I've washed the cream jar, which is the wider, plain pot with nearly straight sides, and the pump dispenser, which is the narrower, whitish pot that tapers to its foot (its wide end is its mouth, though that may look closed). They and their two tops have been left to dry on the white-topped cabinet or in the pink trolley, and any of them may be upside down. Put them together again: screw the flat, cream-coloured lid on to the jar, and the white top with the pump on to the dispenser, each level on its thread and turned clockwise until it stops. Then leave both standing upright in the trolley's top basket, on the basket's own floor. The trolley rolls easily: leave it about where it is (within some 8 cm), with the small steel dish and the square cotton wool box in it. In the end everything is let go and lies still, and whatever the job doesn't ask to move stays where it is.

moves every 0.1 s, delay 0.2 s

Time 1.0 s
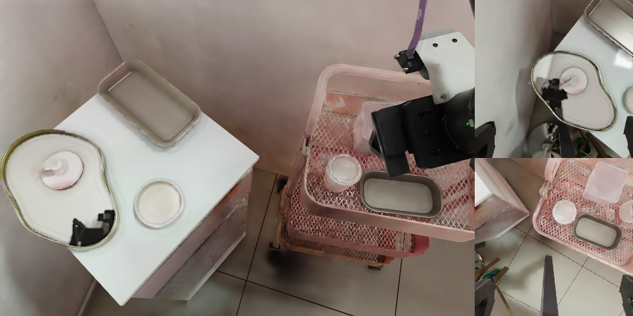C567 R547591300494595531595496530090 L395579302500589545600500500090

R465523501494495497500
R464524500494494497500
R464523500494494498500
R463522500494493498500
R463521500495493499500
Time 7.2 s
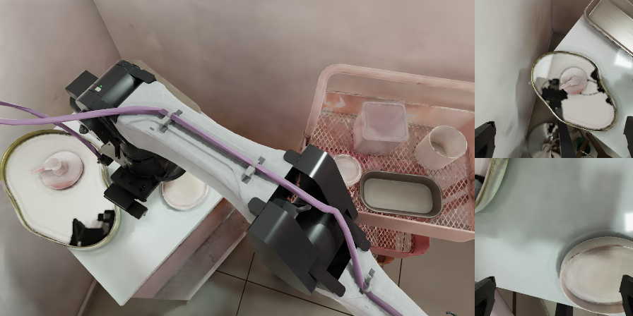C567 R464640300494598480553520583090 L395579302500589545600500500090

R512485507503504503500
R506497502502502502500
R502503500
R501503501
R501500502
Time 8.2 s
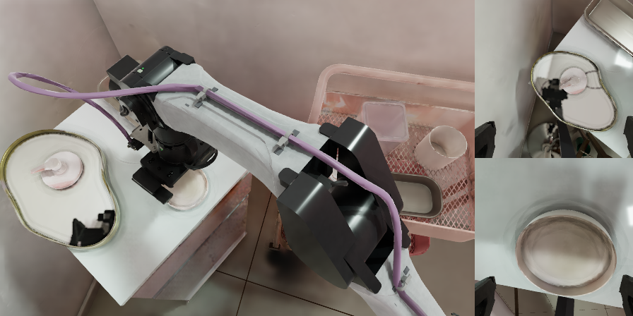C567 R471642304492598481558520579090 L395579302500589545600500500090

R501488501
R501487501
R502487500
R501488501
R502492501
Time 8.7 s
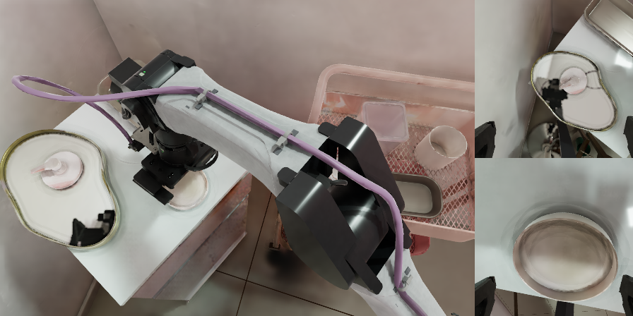C567 R471642304491598482558520579090 L395579302500589545600500500090

R502498500
R502503500
R502503500
R501502500
R501502500
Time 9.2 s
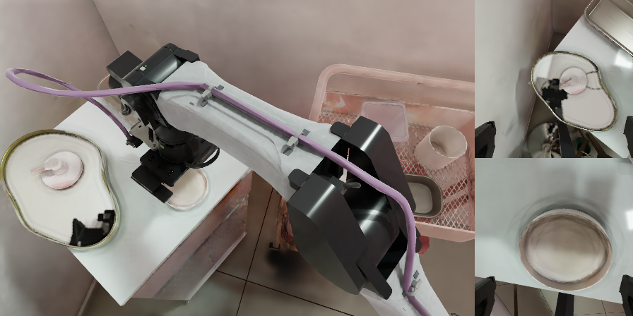C567 R471639304490598483557519580090 L395579302500589545600500500090

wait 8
R501504501
R501507502
R501512502
R500516503
R499517502
R498513503
R497512503
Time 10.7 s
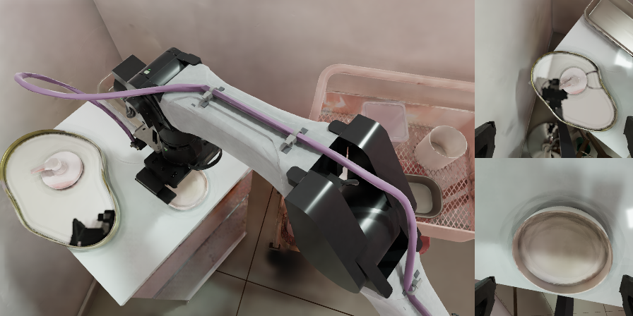C567 R472642304491598483558520579090 L395579302500589545600500500090

R497513503
R498515502
R499516501
R499516501
R499513502
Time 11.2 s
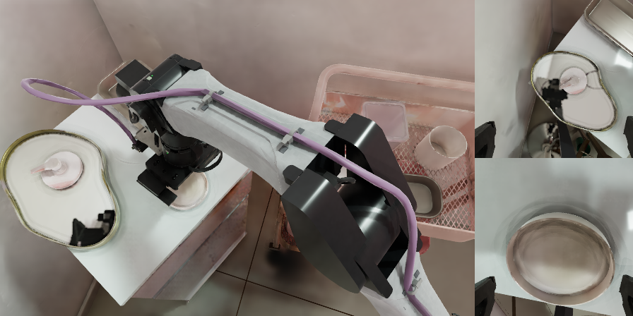C567 R472645304490598483557519580090 L395579302500589545600500500090

R499511502
R499510501
R500510501
R500510500
R500510500
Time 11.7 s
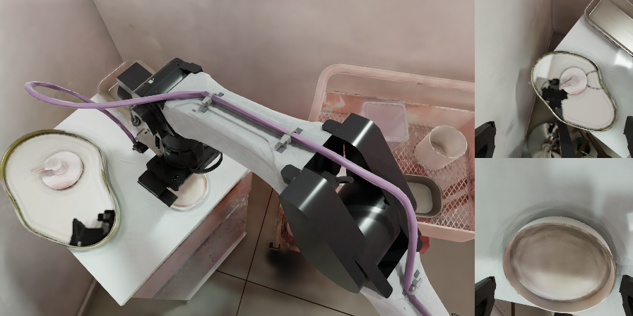C567 R472645305489598484557519580090 L395579302500589545600500500090

R501509500
R501505500
hold
hold
hold
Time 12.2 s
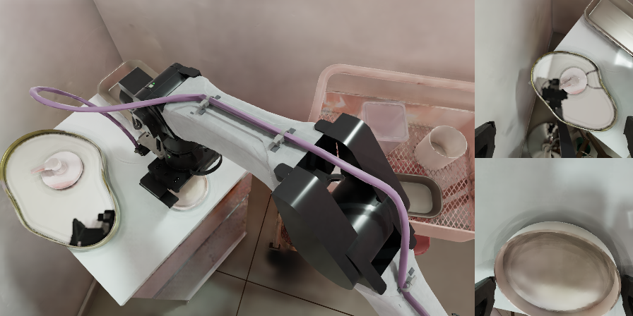C567 R472648305490598483558520579090 L395579302500589545600500500090

R497499498
R495499495
R495499495
R496499496
R496499496
R496500495501500499500
R496500495503500497500
R497502496504501496500
R497503497506501495500
R498503498507501495500
R499504499508501494500
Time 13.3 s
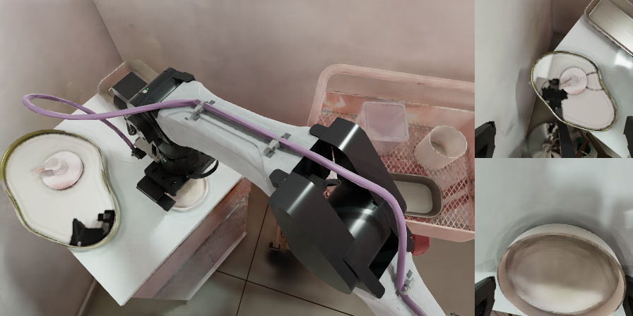C567 R471649304493599486557515581090 L395579302500589545600500500090

R500503500508502494500
R501503501508502494500
R501501501506502496500
R501500501504501498500
hold
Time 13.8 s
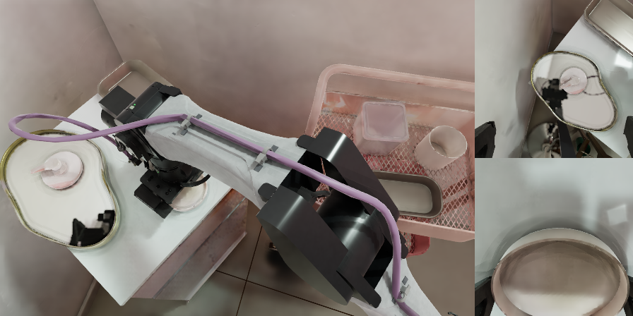C567 R471650303500600495558504582090 L395579302500589545600500500090

hold
hold
hold
hold
hold
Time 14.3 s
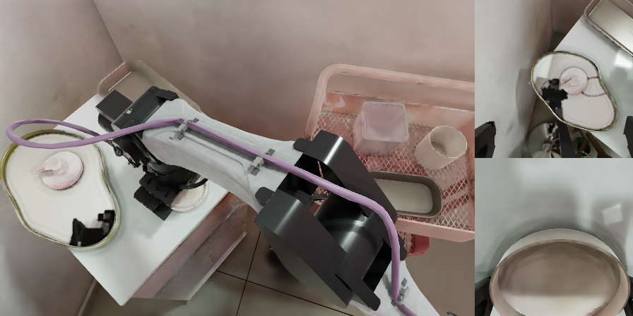C567 R471650303501600497558502582090 L395579302500589545600500500090

R500499500500501500482
R500499500500501500482
R500499500500501500486 L513502501501507496500
R500499500500501500486 L526505501502513493500
R503489501500505507486 L538507501504519489500
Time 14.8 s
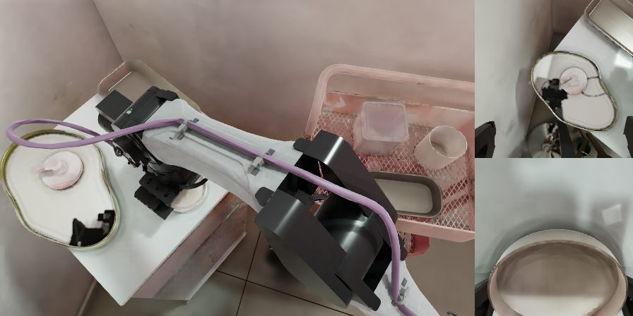C567 R471650303500600497558502582087 L396579303500589545600500500090

R506480502500508515490 L545507501506523487500
R508472502499510521490 L546503502508524486500
R504463507500511527490 L548500503510525486500
R495456512501511531490 L548500503511525485500
R490451511502510534490 L549500503512525485500
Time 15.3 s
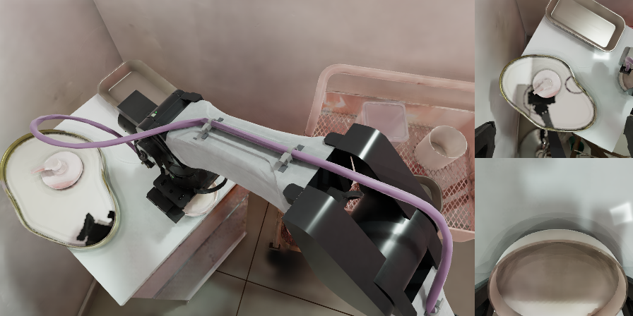C567 R478648301491599494565510575087 L410584304522586545596487476090

R487450511501510534490 L548499503513524485500
R489451509500509534490 L549498503514524484500
R490451509499509534490 L548497503515523484500
R491451508498508534490 L548496503516523484500
R491449508498507534490 L548494504517523484500
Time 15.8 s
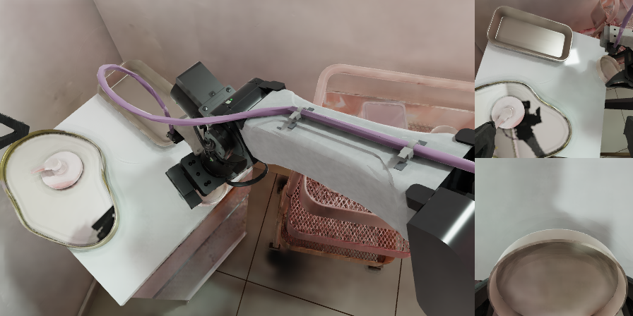C567 R482637303459591496570534563087 L427588305548576544583476450090

R491447509498506534490 L548493504518522483500
R492446508497506534490 L547492503519522483500
R493445507497505534490 L547492503520521482500
R495445506497504534490 L546490503520520482500
R496444505497504535490 L546489503521520481500
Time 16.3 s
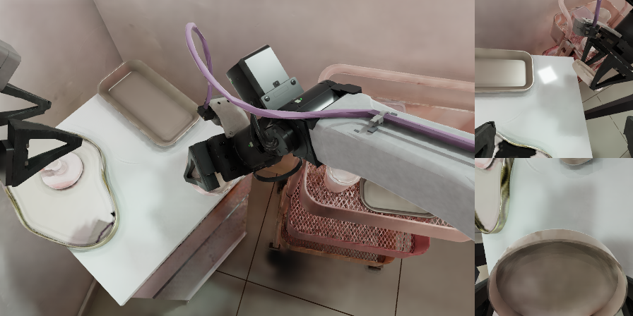C567 R485627304432573497563560549087 L444592306570560539564472428090

R496442505497503535490 L546487503521519481500
R497440505497502535490 L546488503521518480500
R498438506497501535490 L545489504521517480500
R500438505498500535490 L544490504521516480500
R501440504499499533490 L541487504521515481500
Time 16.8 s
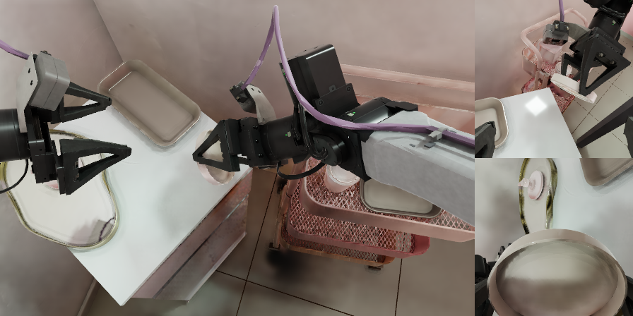C567 R487616306410544500542585531086 L463595307588536531540479411090

R500442503500498530490 L536484502521513482500
R500444502502497526490 L530482501519511484500
R499451501505496520490 L519481499515508487500
R500456500506496517490 L516483498513507489500
R501460500506497515490 L514487497511506491500
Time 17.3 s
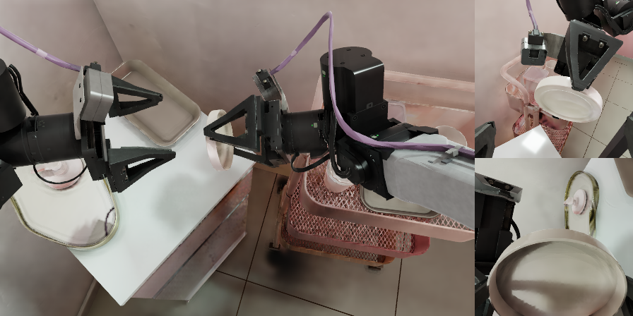C567 R488607307402520502520596520086 L475595309595518524526488404090

R502465499506497513490 L514492496509506492500
R502468499506497512490 L513496496507506493500
R502470500506497511490 L511496496507505493500
R503473500506498511490 L511496495507505494500
R503476500505498510490 L511496494507505494500
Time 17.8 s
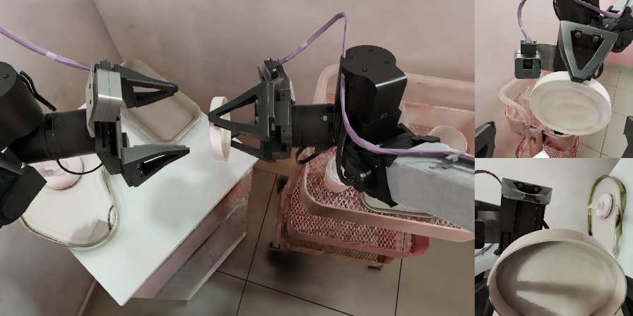C567 R488600307400508501508598518086 L480593310597508521522495402090

R502480500505498508490 L509496495506504495500
R501483500506498506490 L505497495504503496500
R501485500507498505490 L503497495502503498500
R501488500507498504490 L501498495501502499500
R501491500506498503490 L502500495
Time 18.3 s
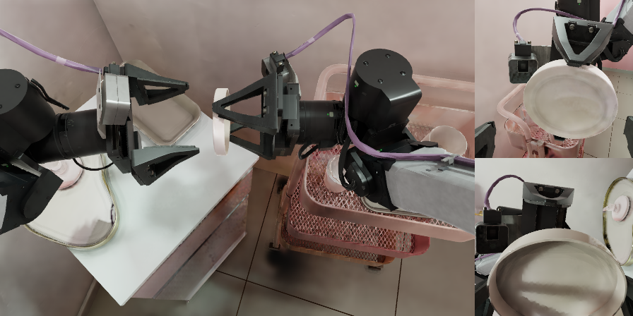C567 R489596307400501502501598517086 L482592310598502519519500402090

R501491500506498502490 L502500495
R501492500505499502490 L501500496
R500494500504499501490 L500500497
R500495501503500501490
R500497501
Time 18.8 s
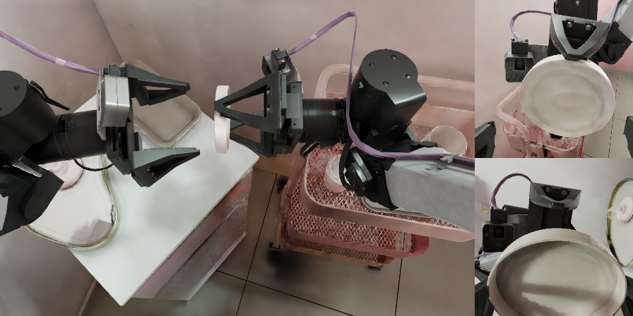C567 R489594307400499500499598521086 L483592309598502518518500402090

R500498502
R500498502
R500499501
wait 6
L503499499
L506499498
L511499498
L514499499
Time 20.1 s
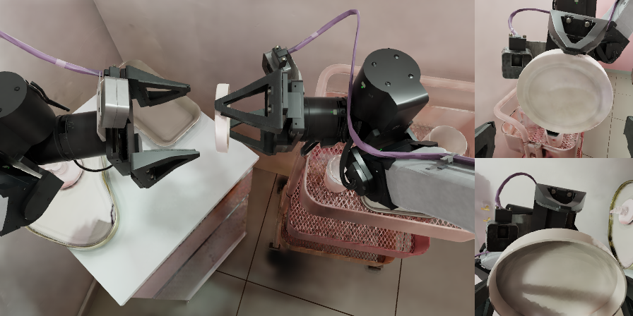C567 R489594307400498500498598522086 L483592308599502517517500401090

L513499502
L509499505
L508499507
L509499508
L512498508
